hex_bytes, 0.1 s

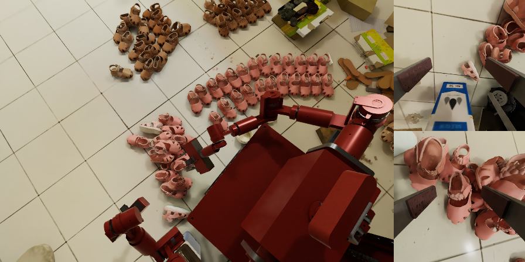R -62 1077 115, -54 83 -16, -55 -20 81, 78. L -255 957 -113, -2 100 3, 67 -1 74, 94. Camera 1192, 0 97 26, 100 0 0

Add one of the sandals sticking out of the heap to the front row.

7EC80E8447EC7F58212C4800800800800800800000
